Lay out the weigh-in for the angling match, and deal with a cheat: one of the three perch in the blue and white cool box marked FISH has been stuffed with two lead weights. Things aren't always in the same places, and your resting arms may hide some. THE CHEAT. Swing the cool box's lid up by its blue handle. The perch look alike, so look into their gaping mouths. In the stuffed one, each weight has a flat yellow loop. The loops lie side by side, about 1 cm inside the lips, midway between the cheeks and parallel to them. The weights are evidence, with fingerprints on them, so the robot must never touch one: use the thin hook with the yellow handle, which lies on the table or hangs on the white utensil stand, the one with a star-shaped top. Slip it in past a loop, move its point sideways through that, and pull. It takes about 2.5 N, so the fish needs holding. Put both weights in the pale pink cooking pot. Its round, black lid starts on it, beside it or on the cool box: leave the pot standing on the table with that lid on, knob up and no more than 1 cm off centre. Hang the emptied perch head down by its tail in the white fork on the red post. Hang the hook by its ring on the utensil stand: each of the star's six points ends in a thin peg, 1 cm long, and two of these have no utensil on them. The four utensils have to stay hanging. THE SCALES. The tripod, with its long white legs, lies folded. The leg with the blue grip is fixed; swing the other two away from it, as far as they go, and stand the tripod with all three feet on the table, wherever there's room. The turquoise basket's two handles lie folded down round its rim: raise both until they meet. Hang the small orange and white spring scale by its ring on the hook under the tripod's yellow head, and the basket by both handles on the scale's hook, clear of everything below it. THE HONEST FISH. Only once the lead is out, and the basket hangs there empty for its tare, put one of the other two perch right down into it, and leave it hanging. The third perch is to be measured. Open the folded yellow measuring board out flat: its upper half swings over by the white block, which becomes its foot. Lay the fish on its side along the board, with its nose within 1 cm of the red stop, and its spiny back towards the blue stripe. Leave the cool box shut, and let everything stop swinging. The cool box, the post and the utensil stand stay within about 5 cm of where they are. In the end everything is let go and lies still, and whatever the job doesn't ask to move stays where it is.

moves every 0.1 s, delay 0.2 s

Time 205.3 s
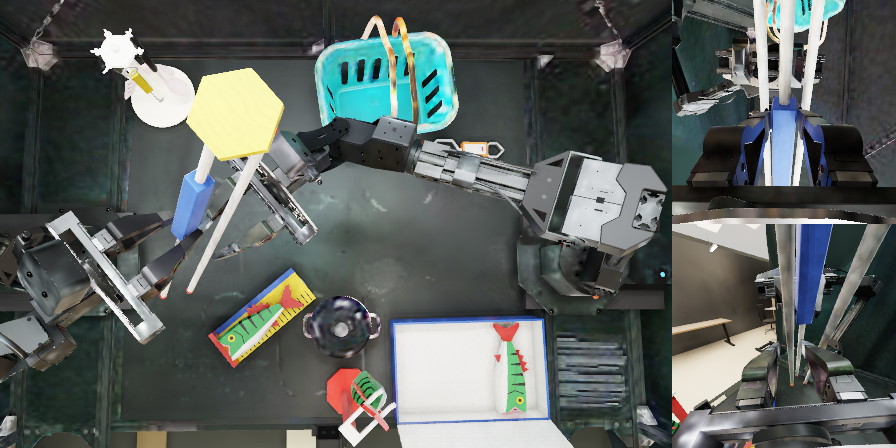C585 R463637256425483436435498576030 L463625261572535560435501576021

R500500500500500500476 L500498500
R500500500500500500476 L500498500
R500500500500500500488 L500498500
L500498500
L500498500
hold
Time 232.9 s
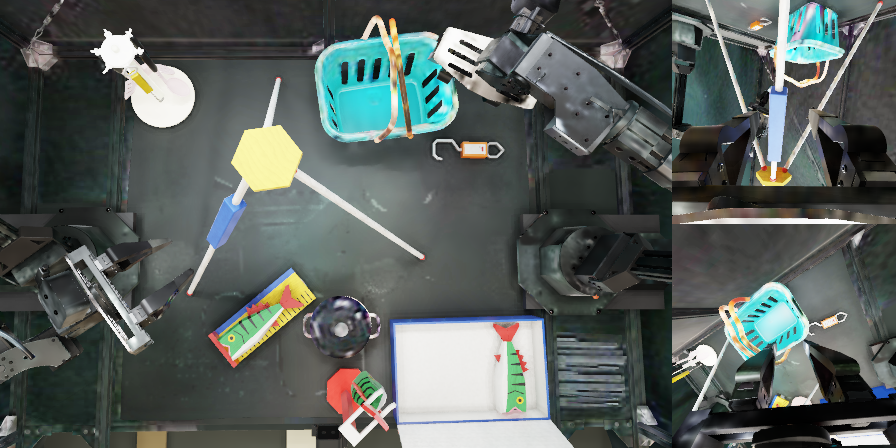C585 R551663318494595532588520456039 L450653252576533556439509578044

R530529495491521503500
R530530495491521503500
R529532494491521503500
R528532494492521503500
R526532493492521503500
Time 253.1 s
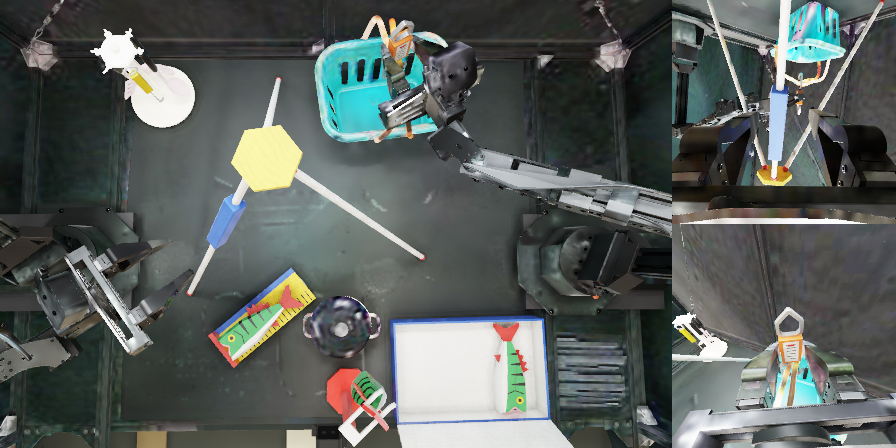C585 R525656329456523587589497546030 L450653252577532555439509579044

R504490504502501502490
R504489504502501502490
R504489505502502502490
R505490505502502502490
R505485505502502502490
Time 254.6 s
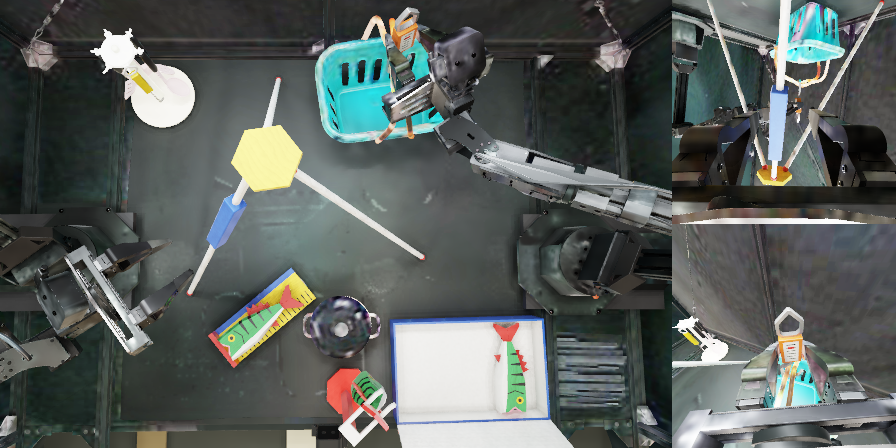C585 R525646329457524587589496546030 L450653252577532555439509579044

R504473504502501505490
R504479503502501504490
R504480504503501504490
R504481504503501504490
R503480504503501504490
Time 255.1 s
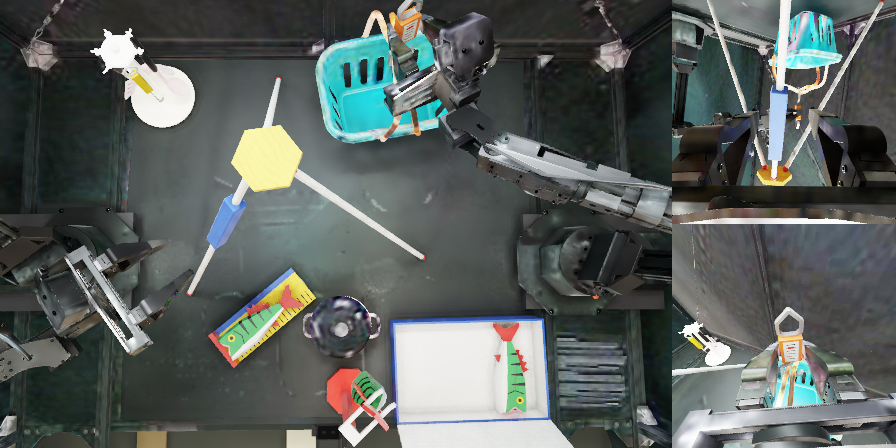C585 R525642329457525587589496545030 L450653252577532555439509579044

R503481504503501504490
R504481504503501504490
R503481504503501504490
R504481504503502504490
R504481504503502504490
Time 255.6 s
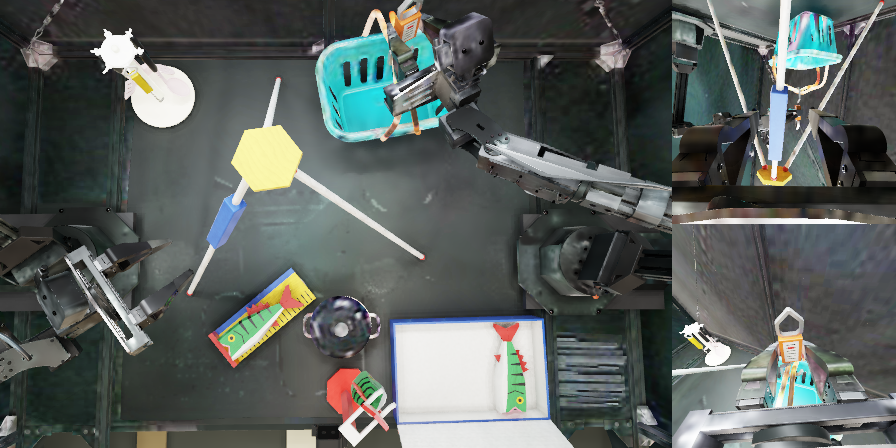C585 R525642329457524587589496546030 L450653252577532555439509579044

R504482504502501504490
R503482504502501503490
R503481503503501503490
R503481504503501504490
R503481504503501504490
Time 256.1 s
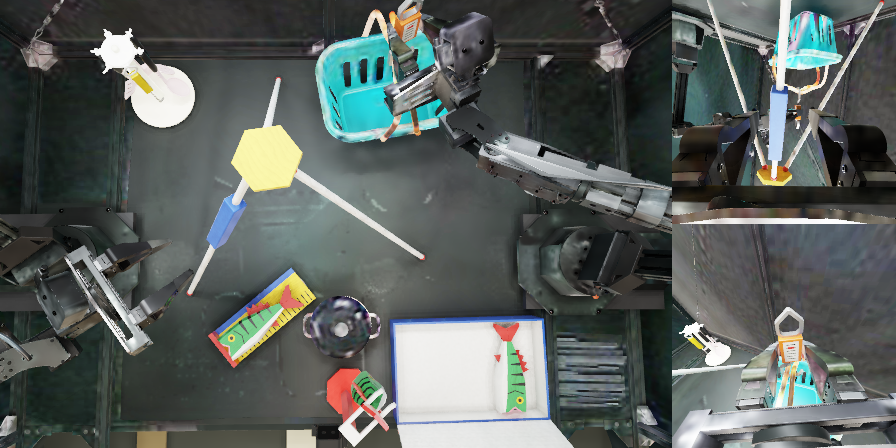C585 R525642329457525587589496545030 L450653252577532555439509579044

R503482504503501504490
R503482504503501504490
R504482504503501504490
R504483504502501503490
R504482504502501503490
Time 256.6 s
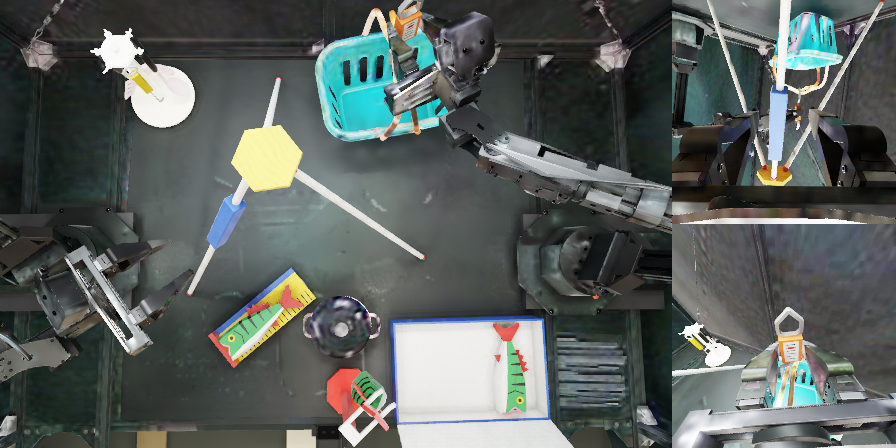C585 R525642330457524587589496545030 L450653252577532555439509579044

R504482504503502503490
R504481504503502504490
R503481504503501504490
R502482503503501504490
R503482503503501504490
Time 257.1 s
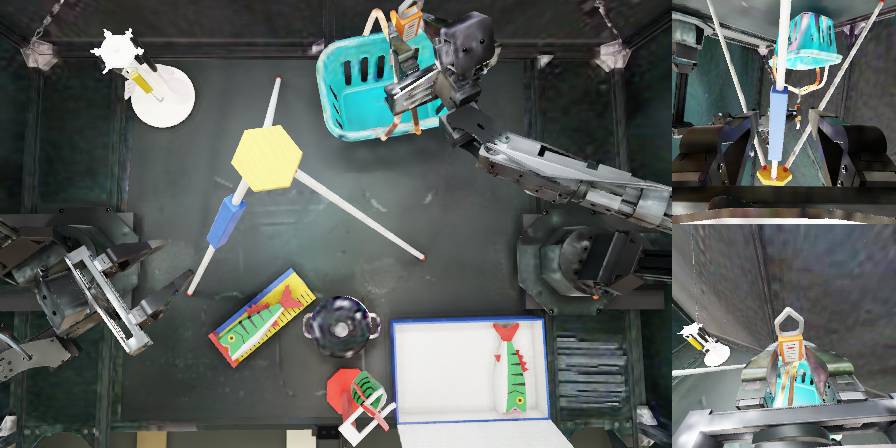C585 R525642330457525587589496545030 L450653252577532555439509579044

R503482503503501503490
R503482503502501503490
R503483503502501503490
R503482503502501504490
R502481503503501504490
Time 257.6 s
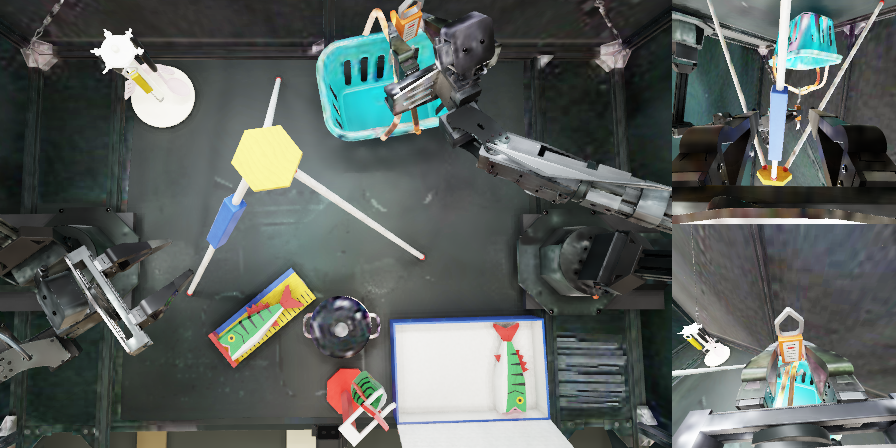C585 R525642330457525587589496545030 L450653252577532555439509579044

R503481503503501504490
R502478501503499504490
R502474499503498504490
R503468496503496504490
R503464494502495504490
R503458490502492504490
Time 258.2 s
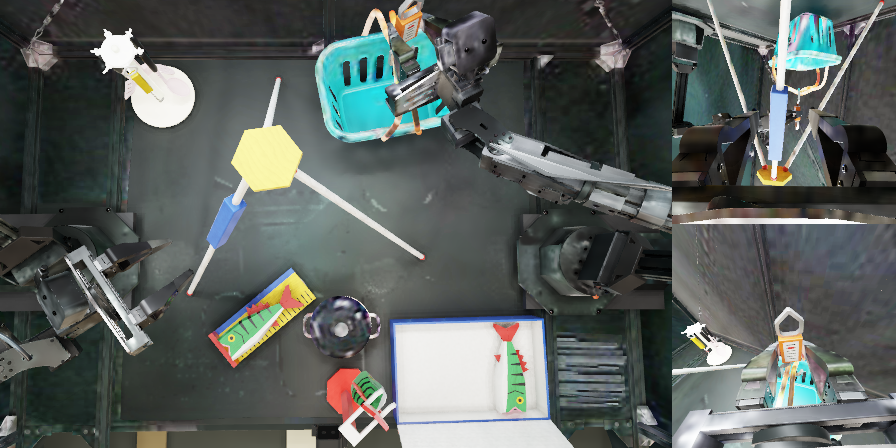C585 R525640328455525586588496548030 L450653252577532555439509579044

R503453488502491505490
R502449486502488505490
R502448484502486505490
R502451485501486506490
R502456486500487506490
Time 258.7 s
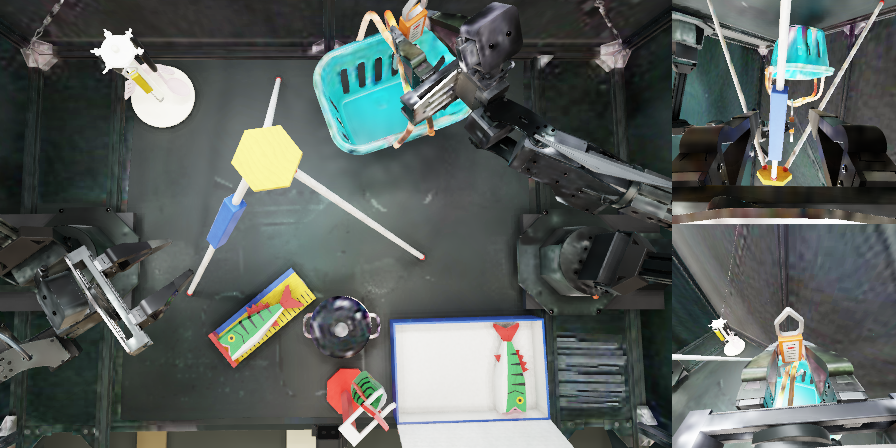C585 R524628322440526576578495563029 L450653252577532555439509579044

R502461489500488506490
R501465490500489507490
R502467493500490507490
R502469494500490507490
R502470494500491507490
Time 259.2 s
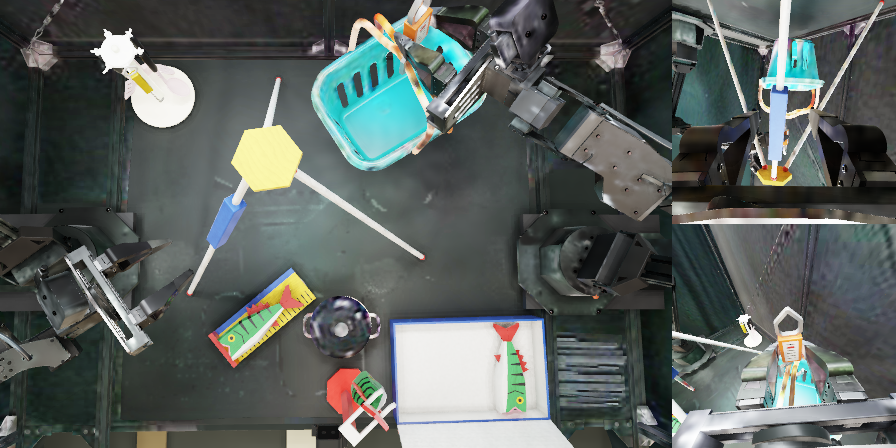C585 R523620316426527562563495577029 L450653252577532555439509579044

R502472495500492507490
R502473495500492507490
R502475495499491507490
R502476496499490507490
R502477496499490507490
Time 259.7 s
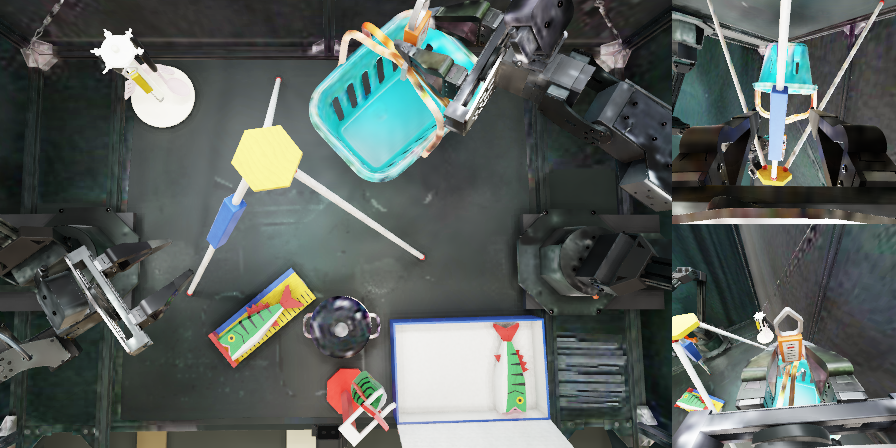C585 R522617313418527550551496586029 L450653252577532555439509579044

R502479496499488506490
R501482496499486506490
R499487497499485505490
R498491498498484505490
R498495499498483504490
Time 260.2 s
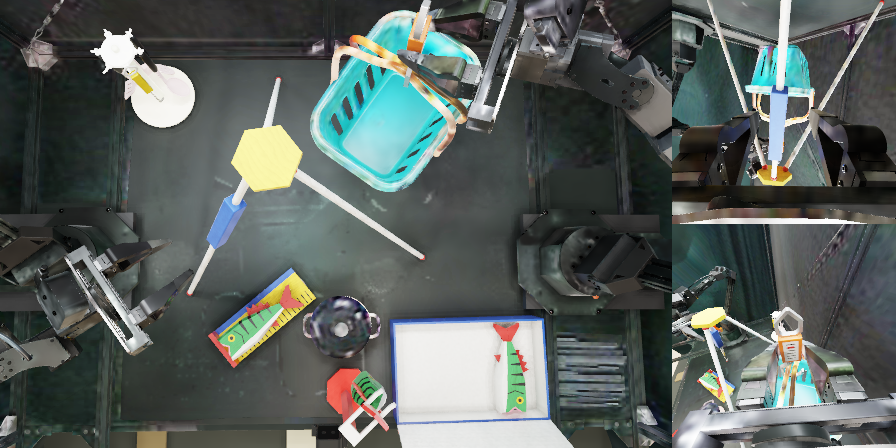C585 R522615309409526531531497595029 L450653252577532555439509579044

R498497500498483504490
R498500501499483504490
R498501501499483504490
R499503502499483504490
R499505503499483504490
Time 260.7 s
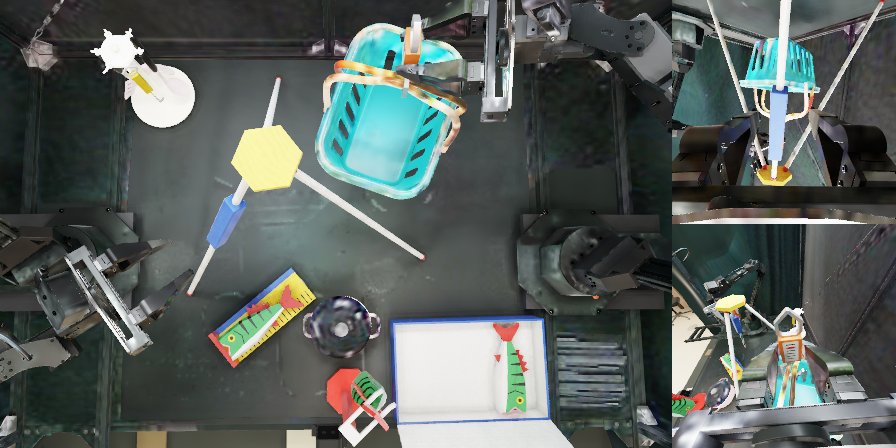C585 R521620307403526501501501600029 L450653252577532555439509579044

R499507503500483504490
R499509503500483504490
R500510504500483503490
R500510503500482503490
R500511503500482504490
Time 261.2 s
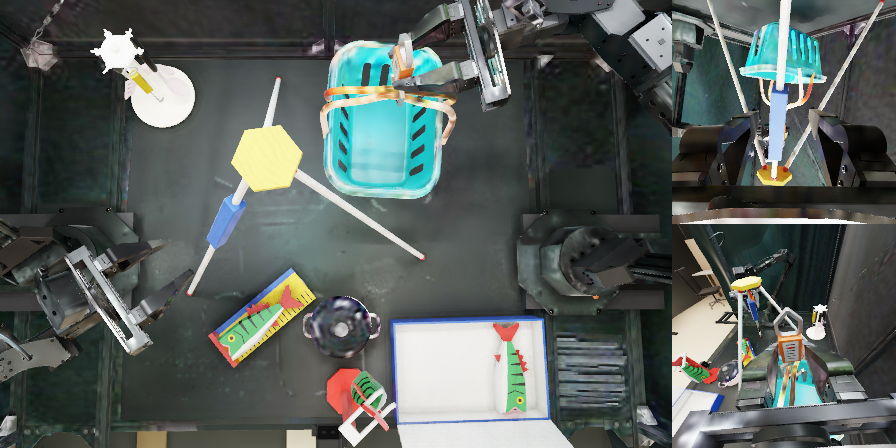C585 R520629307407525473473502596029 L450653252577532555439509579044

R500512503500483504490
R501512503500483503490
R502513504500483503490
R496509499500486503490
R490505495501489503490
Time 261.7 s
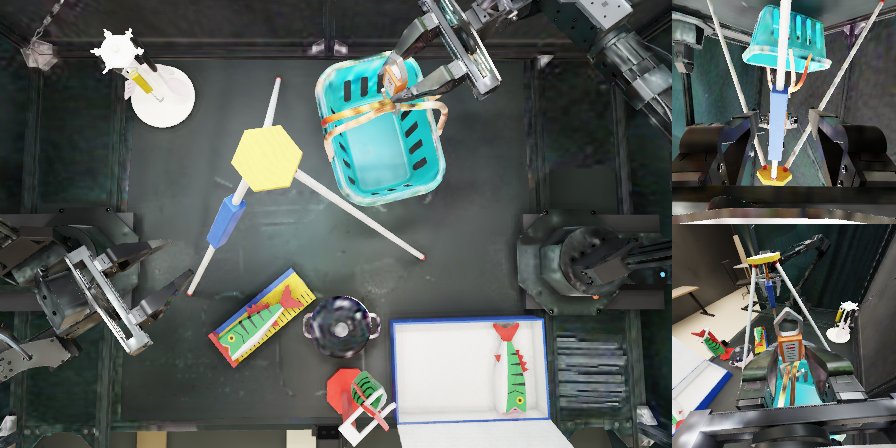C585 R519639306418523447447504585029 L450653252577532555439509579044

R480497486501494503490
R470492477502497503490
R465489473501498503490
R465487473501499504490
R477487483500500504490
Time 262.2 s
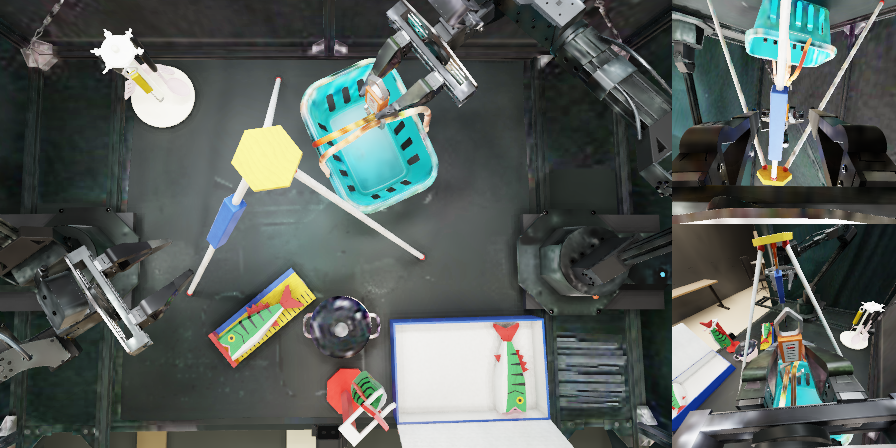C585 R511644300424524440439504579029 L450653252577532555439509579044

R477487484500501504490
R475487484500501503490
R479487486500501503490
R480486485500500503490
R482485488500501504490
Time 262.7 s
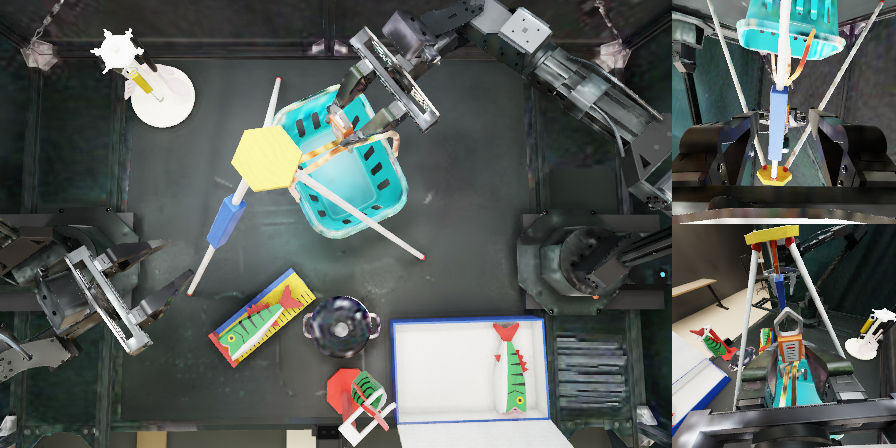C585 R501645292424524440439504579029 L450653252577532555439509579044

R483486489500500504490
R488485492500500504490
R491485494500500503490
R491485495500501503490
R490485494500501504490
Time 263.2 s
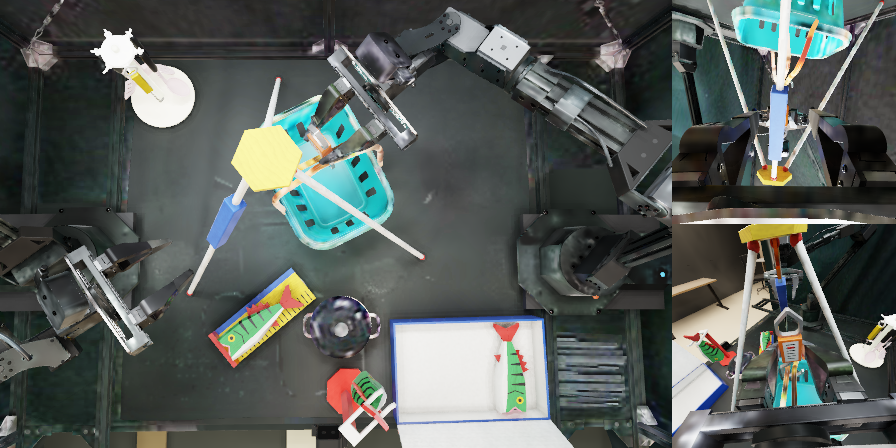C585 R495645288424524440439503579029 L450653252577532555439509579044

R491486494500500504490
R493485495500500504490
R493485495500500503490
R492484496499501503490
R493485495500500504490
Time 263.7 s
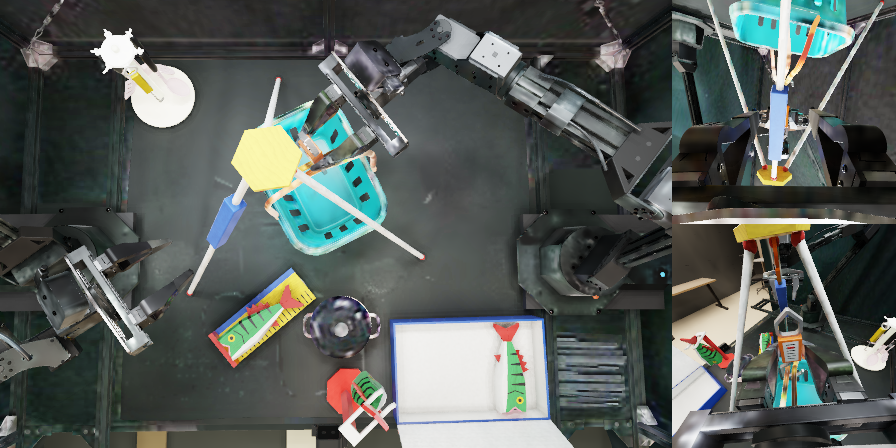C585 R493645286424524440439503579029 L450653252577532555439509579044

R495485496500500504490
R497485498500500504490
R498485499500500504490
R498484500500500504490
R498484500500500504490
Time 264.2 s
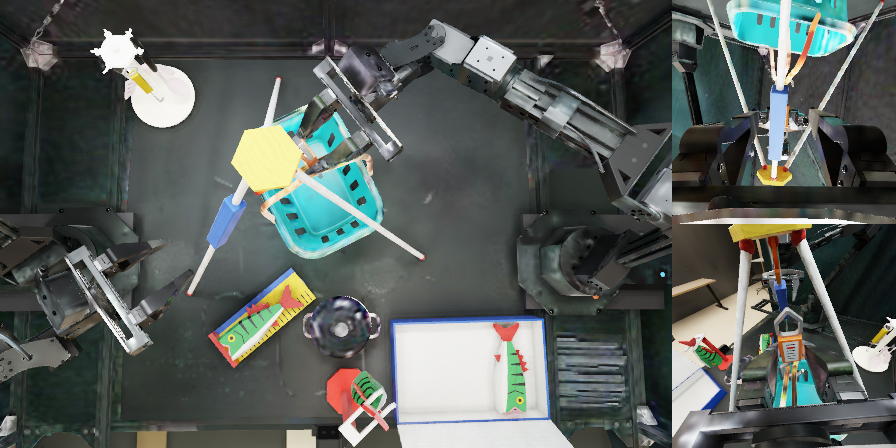C585 R491645285424524440439504579029 L450653252577532555439509579044

R499484500500500504490
R499484500500501504490
R499484500500501504490
R499484500500500504490
R499484499500500504490
R499484499500500504490
R499485499500500504490
R499484499500500504490
R497480496500500504490
R494478493500500504490
R492475490500500504490
R492474488500500504490
R493472490500500504490
R495471491501501504490
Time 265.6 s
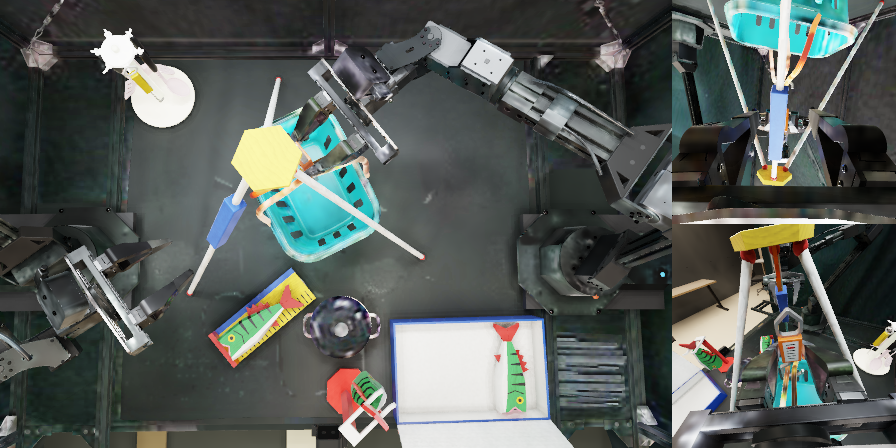C585 R489643282424524440439504579029 L450653252577532555439509579044

R497470494501501504490
R498468495501500504490
R499465495501500505490
R500464496502500505490
R500470496501500505490
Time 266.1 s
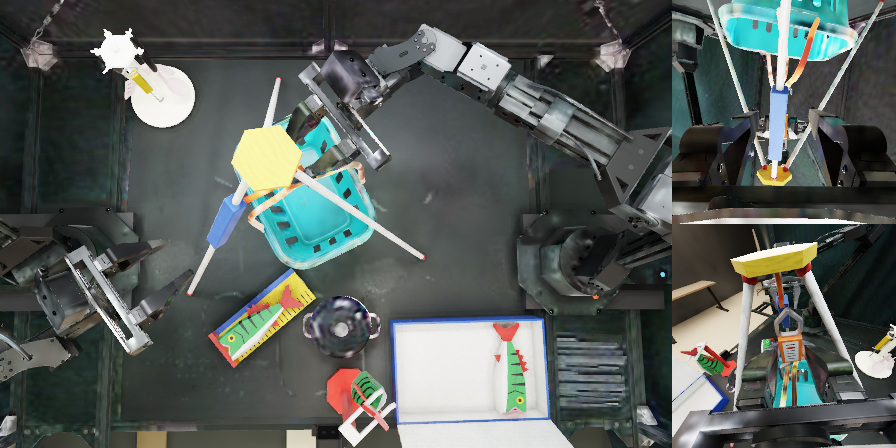C585 R487639281424524440439505579029 L450653252577532555439509579044

R501474496501500505490
R502476496501500505490
R502477496501500505490
R502477496501500505490
R502477496501500505490
R502477496501499505490
R502477496501499505490
R502477496501500505490
R502479496501500504490
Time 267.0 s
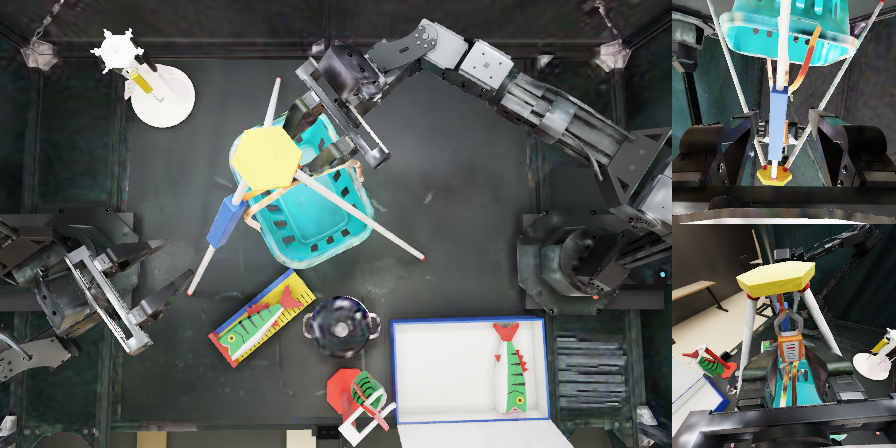C585 R486637281424524440439504579029 L450653252577532555439509579044

R502478496501500504490
R502479496500500504490
R502478496501500505490
R502478496501500505490
R502477496501500505490
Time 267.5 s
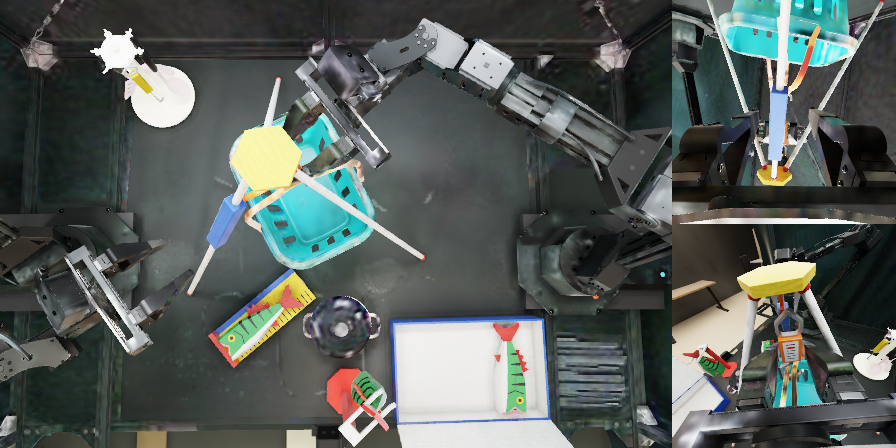C585 R486637280424525440439505579029 L450653252577532555439509579044

R502478496501500505490
R500500500500500500490
hold
R500497500
R501491499
R501490499
R501491499
R501489499
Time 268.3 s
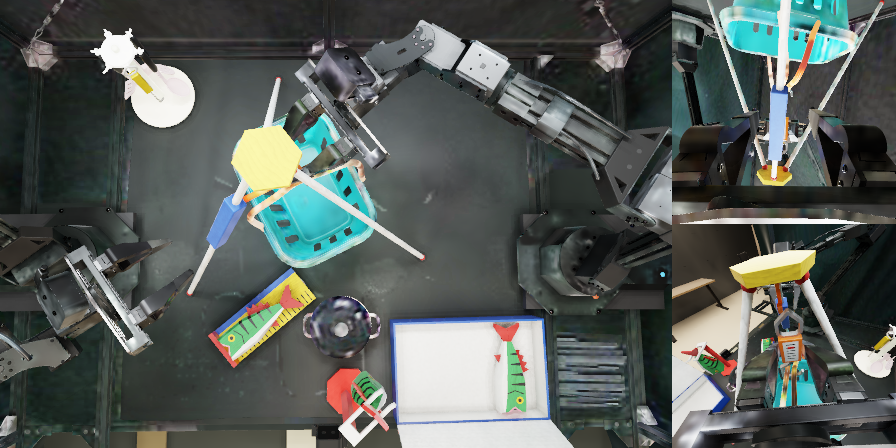C585 R486639281424526440439506579029 L450653252577532555439509579044

R502487498
R503486498
R504484498
R505482498
R505481498
R506479499501500503490
R506479499501500503490
R506478499502500503490
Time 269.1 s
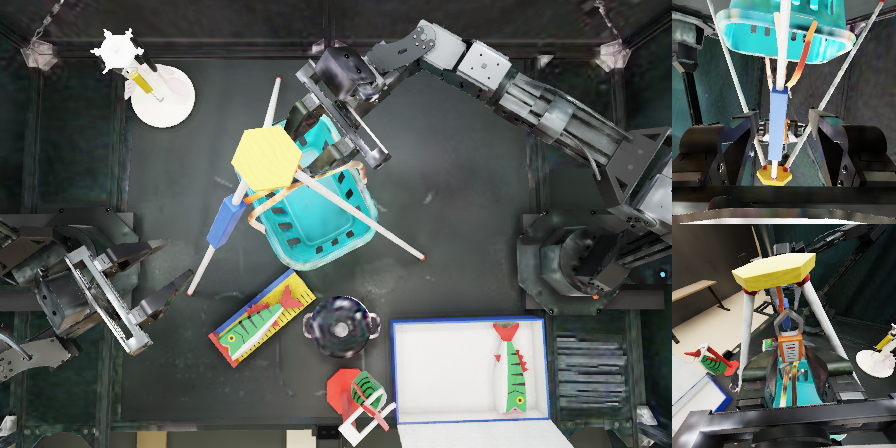C585 R487639280425526439439508579029 L450653252577532555439509579044

R506477500502501503490
R505478500502501504490
R504480501502501504490
R504482501501501504490
R504482501501501504490
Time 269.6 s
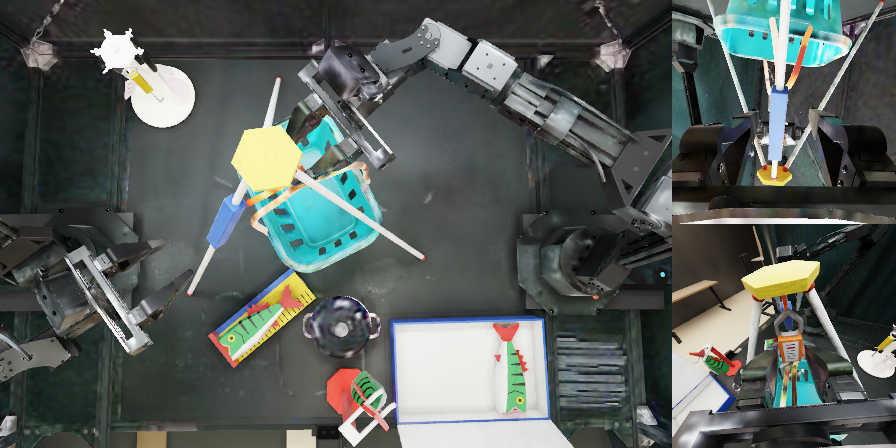C585 R488637280425527439439508579029 L450653252577532555439509579044

R503483501501501503490
R504483500502501503490
R504483500502501503490
R503484501502501503490
R503484501501501503490
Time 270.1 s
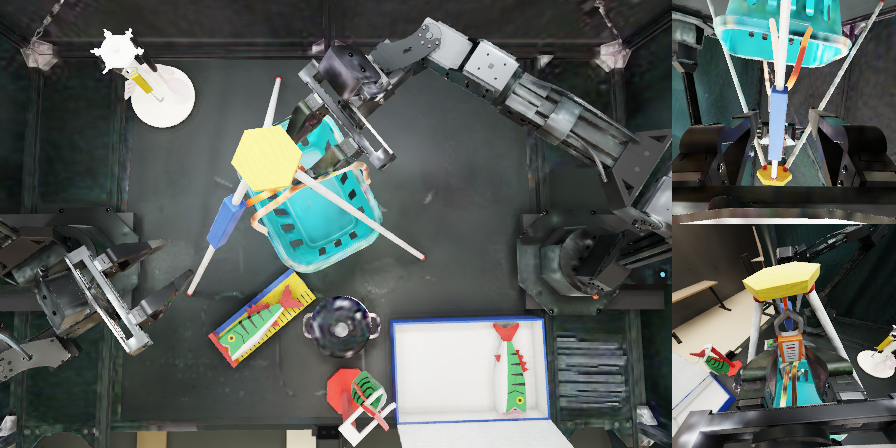C585 R488637279425527439439508579029 L450653252577532555439509579044

R503484502501501503490
R503484501501501503490
R503484501501501504490
R503484501501501504490
R503484501501501503490
R503485501501501503490
R503485501502501503490
R503485501502501503490
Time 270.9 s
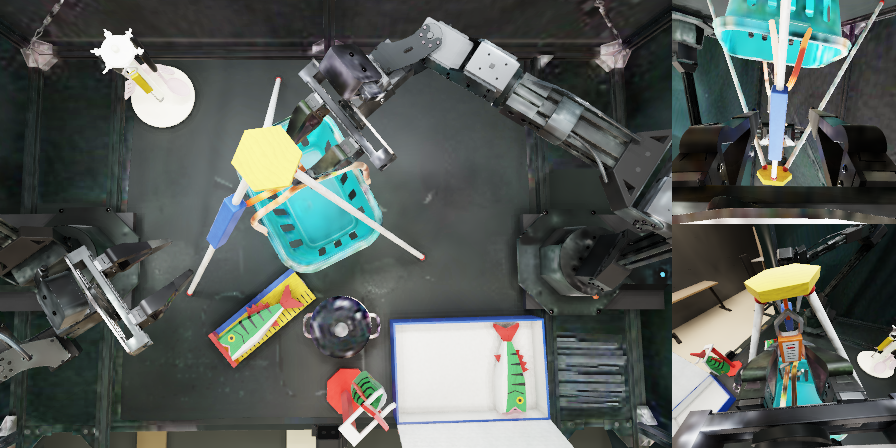C585 R488636279425526439439508579029 L450653252577532555439509579044

R503485501502501503490
R504484502501501504490
R503485501501500503490
R503483501501500503490
R503481501502501504490
R503480501502501503490
R503479502502501503490
R501480500501501503490
R499481498501501504490
R497483496502500504490
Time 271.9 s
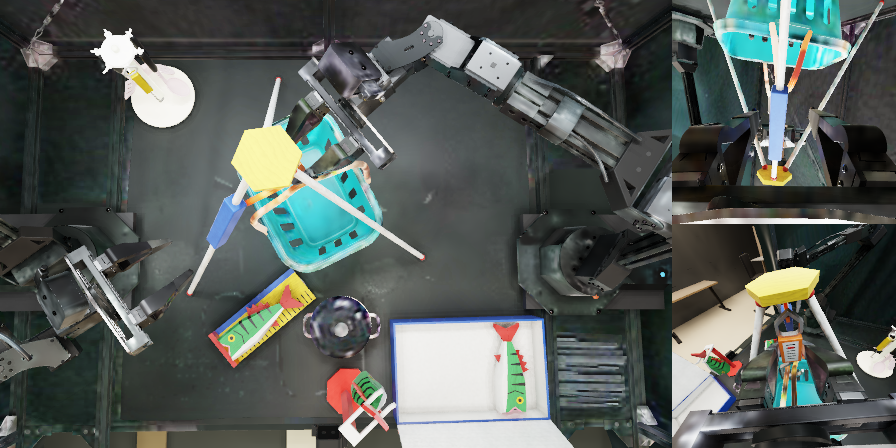C585 R488635280425527439439508579029 L450653252577532555439509579044

R495483494502500504490
R492485492501500503490
R491488491
R491490491
R490491492
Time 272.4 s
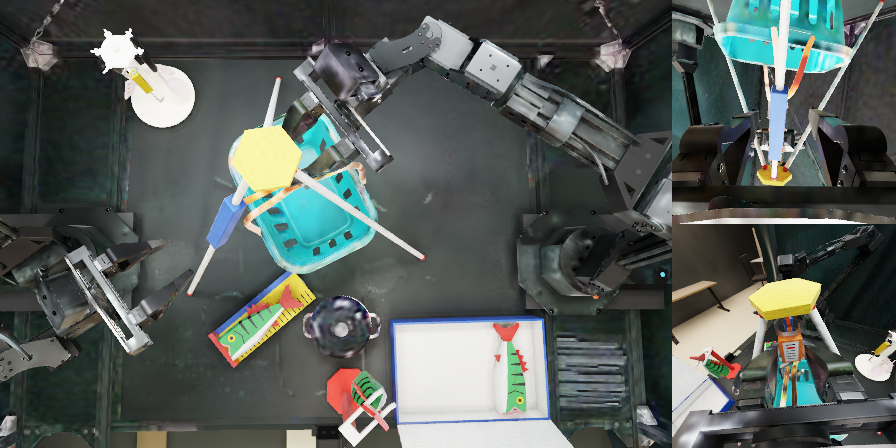C585 R486633278424526440439506579029 L450653252577532555439509579044

R493493494
R496493496
R498495499
R499498499
R499500499
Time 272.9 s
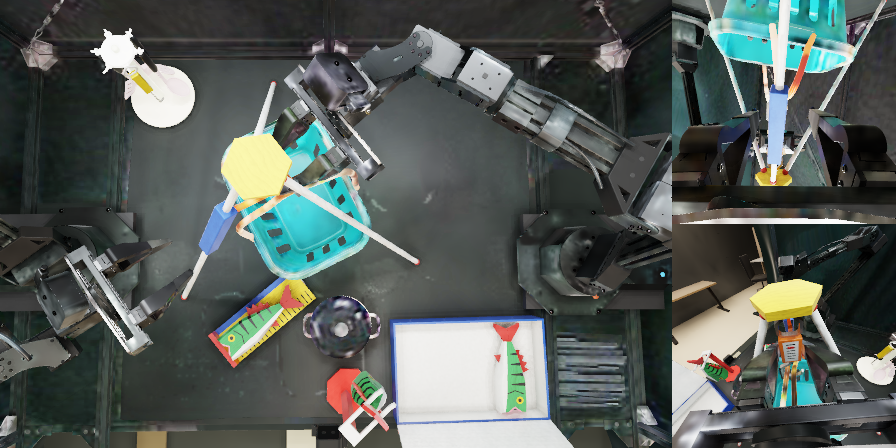C585 R484633276424526440439506579029 L450653252577532555439509579044

R499502499
R499502499
R499503499
hold
R499498499
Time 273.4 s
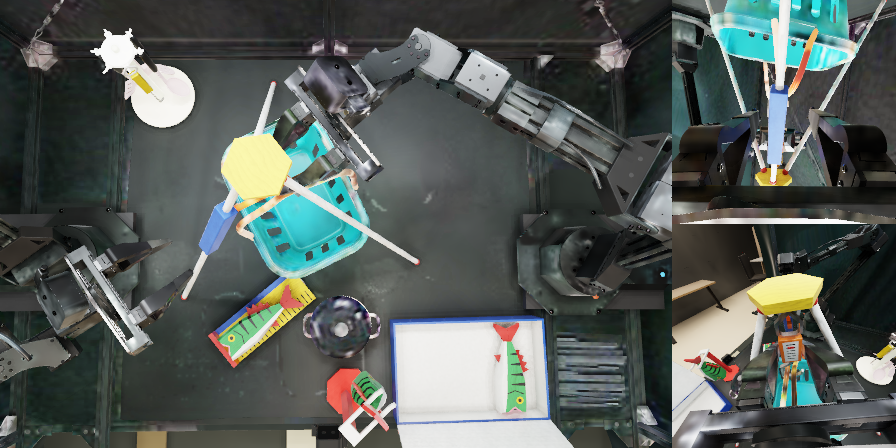C585 R484635276424526440439505579029 L450653252577532555439509579044

R499497499
R499497499
R500496499
R500496499
R500496499
R499496499
R500496499
R499495499
R499495499
R500496499
R500496499
R499494499
R498494498
R497493498
R496492497
R495492496
R495491496
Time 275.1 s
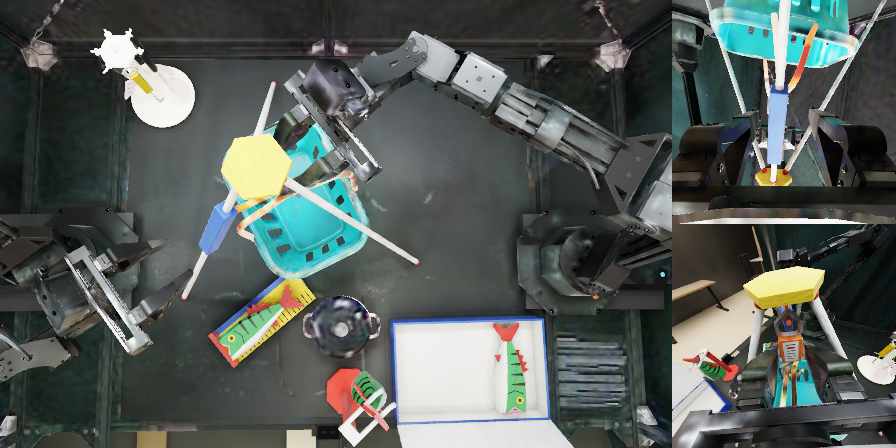C585 R483636276424526440439506579029 L450653252577532555439509579044

R494492496
R494492496
R494491496
R493491495
R495491496
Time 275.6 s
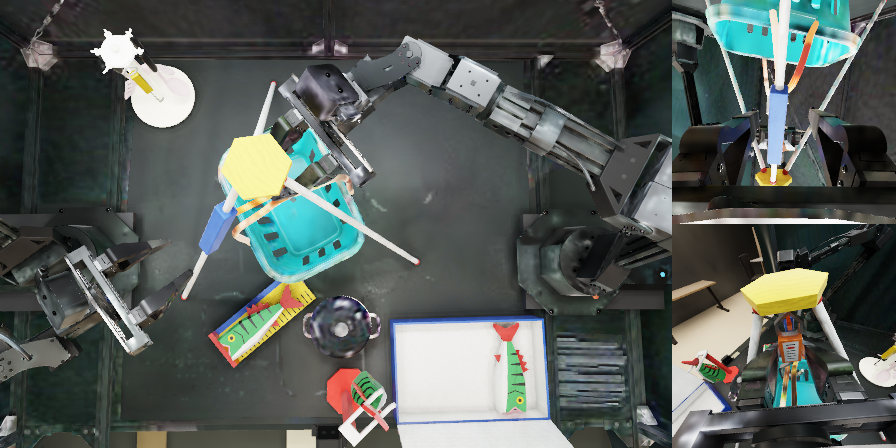C585 R481636274424526440439506579029 L450653252577532555439509579044

R497492497
R498492499
R499492500
R499491500
R499491500
R499491500
R499491500
R499491500
R499491500
R499493500
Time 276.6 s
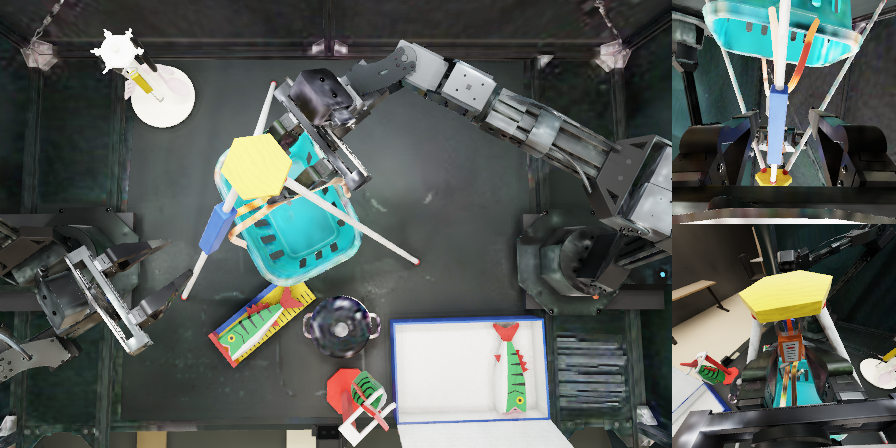C585 R480636273424526440439506579029 L450653252577532555439509579044

R500495499
R500497499
R500497499
R500497499
R500497499
R500497499
R500497499
R500498499
R500498499
R500498500
R500498500
R500498500
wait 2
R500502500
R501506500
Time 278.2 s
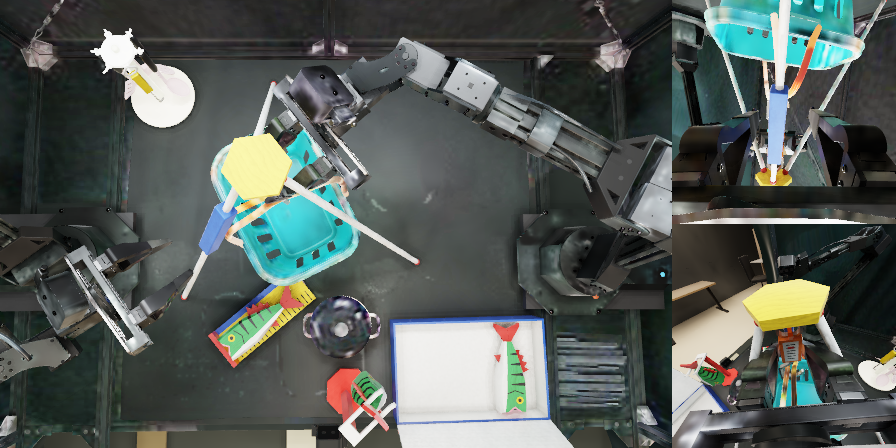C585 R480634274424525440439505579029 L450653252577532555439509579044

R501509500
R501512500
R501514500
R501514501
R501512501500500499514
R501510501500500499512
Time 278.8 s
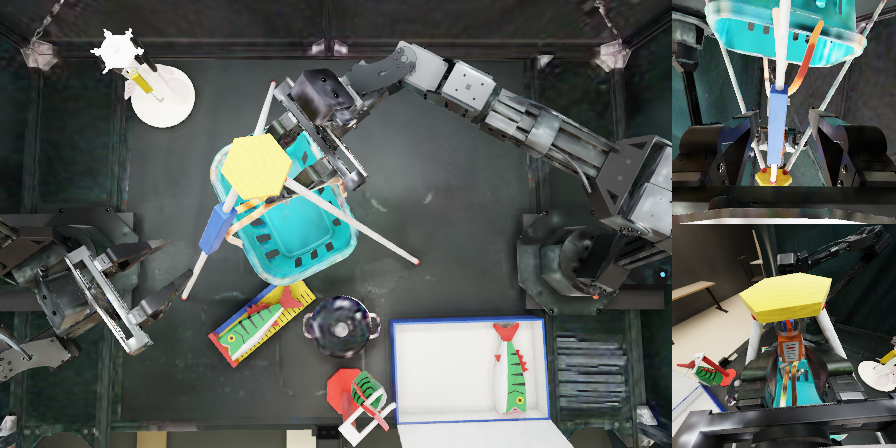C585 R480636274424524440439504579029 L450653252577532555439509579044

R501508501500500499509
R501510501
R501509500
R501509500
R510514507
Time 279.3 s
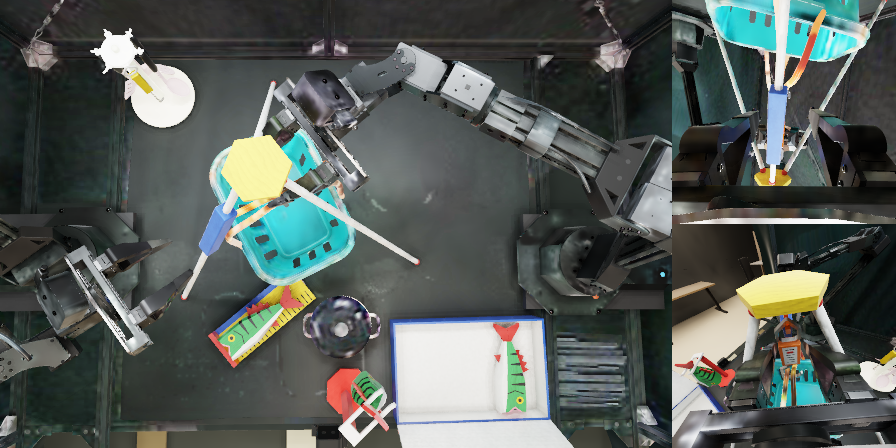C585 R480636274423524441440504580040 L450653252577532555439509579044

R519518513
R527519520
R532515526
R536510527500502498500
R539508525499502498500
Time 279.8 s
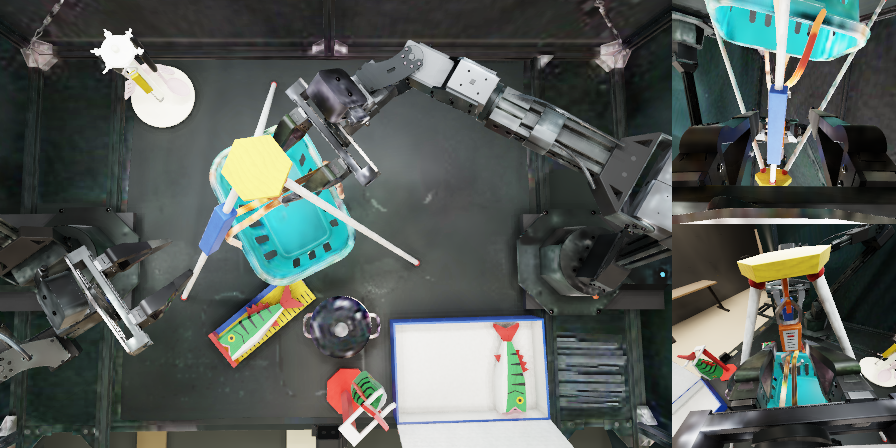C585 R486641278424524440439504579041 L450653252577532555439509579044

R535506522499502498500
R536508509498507494509
R539511498496512490509
R531510494497510491505
R528514490496510488500
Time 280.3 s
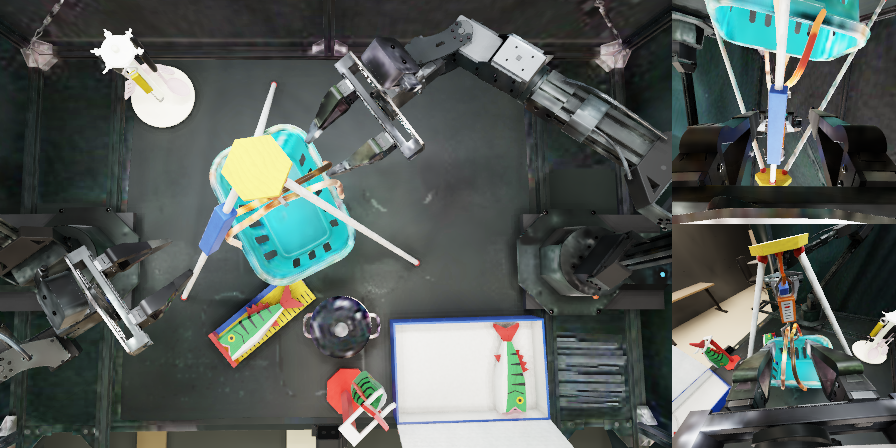C585 R501642284421526445445510583049 L450653252577532555439509579044

R528520488495512483500
R529523484495513481500
R528525481495512480500
R527526477495511480500
R527526477495511480500
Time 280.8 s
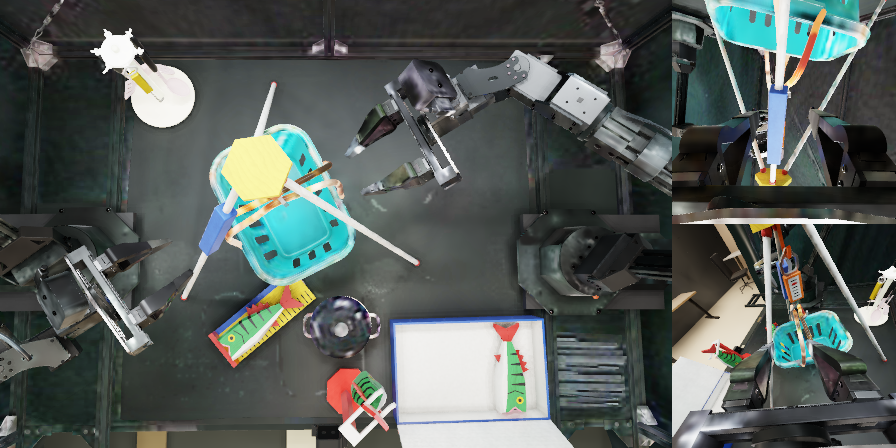C585 R512645278419540457466526590049 L450653252577532555439509579044

R527527478495512480500
R527527478495512480500
R526527478495512480500
R526527478495512481500
R526527478495513481500
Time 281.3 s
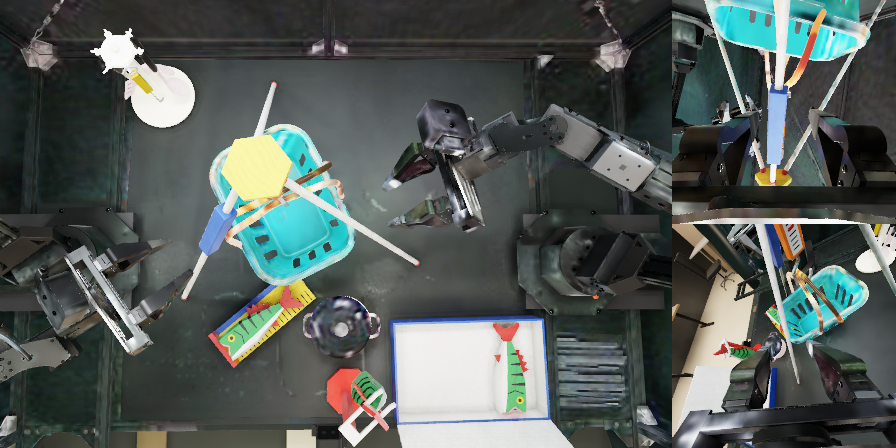C585 R523652268425558468494541591049 L450653252577532555439509579044

R526527478494514481500
R526527477495514482500
R526527478495514483500
R526527478495514483500
R525527478495514483500
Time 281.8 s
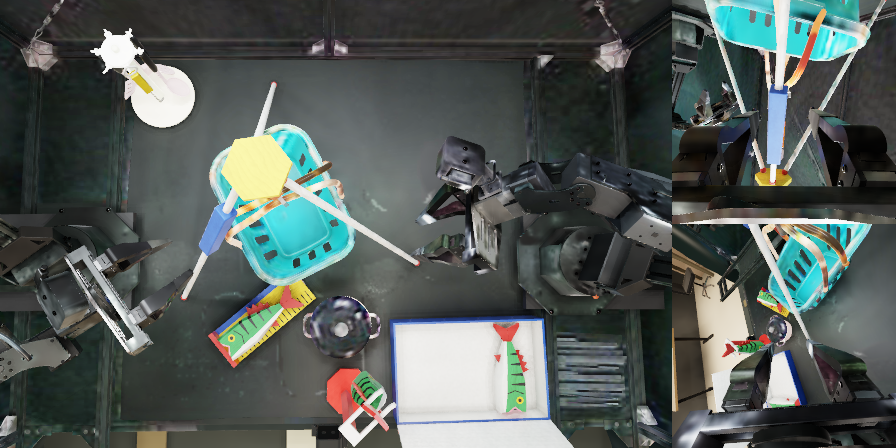C585 R534657256435572477526550583049 L450653252577532555439509579044

R525528477495514482500
R525528477496513482500
R526530478496513482500
R525530478497514482500
R526532478498514482500
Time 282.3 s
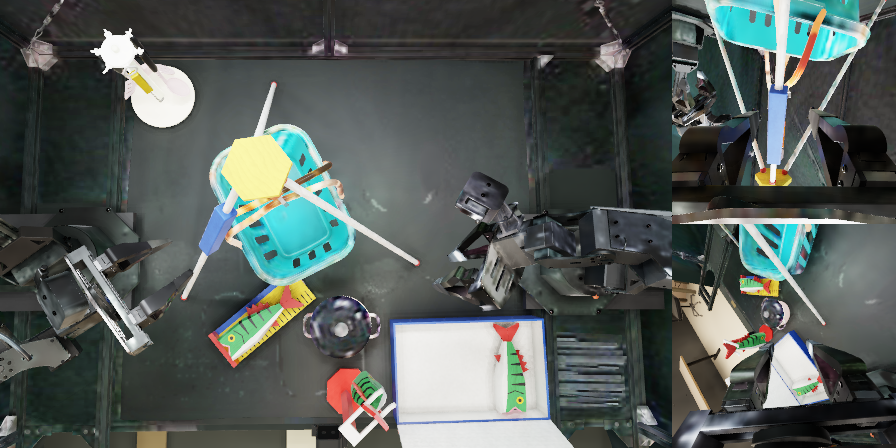C585 R544663246446582482554550567049 L450653252577532555439509579044

R527532478499513482500
R527533479500513482500
R527533479501513482500
R520528487503508486500
R520529489504507487500
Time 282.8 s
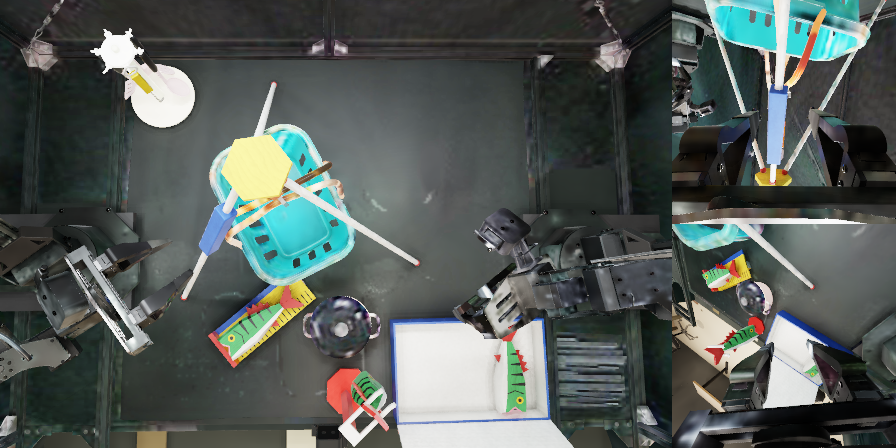C585 R556672232464592486581539544049 L450653252577532555439509579044

R523532487504509485500
R522531487504507486500
R523532486505507487500
R524535487505509486500
R526536485505508486500
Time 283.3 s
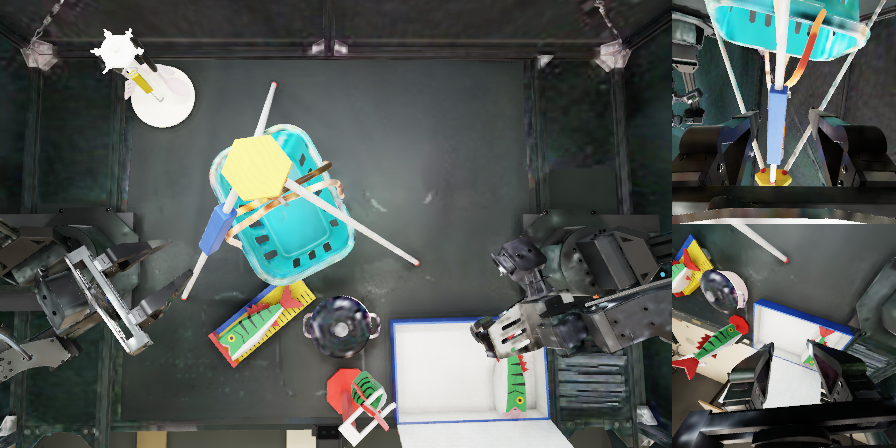C585 R565679224476596489592526530049 L450653252577532555439509579044

R526537486504508487500
R526538485503508488500
R524536487502507489500
R520531492503505491500
R516527495502505493500
